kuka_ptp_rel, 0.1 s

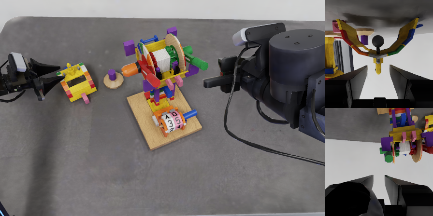R joints 34 68 78 -38 13 10, 327 -134 341, 82 29 -50, -30 95 6, 20. L joints 21 124 78 -3 71 51, 489 311 92, 52 -81 -26, 84 54 2, 38. Camera 8 -2 700, 51 -2 -86, 0 -100 2

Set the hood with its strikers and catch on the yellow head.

R: PTP_REL {A1 -2.01, A2 -2.15, A3 -1.77, A4 -0.47, A5 -1.00, A6 -0.11}
R: GRIP(21.1)
L: PTP_REL {A1 0.03, A2 0.01, A3 0.05, A4 -0.12, A5 0.03, A6 0.05}
L: GRIP(36.3)
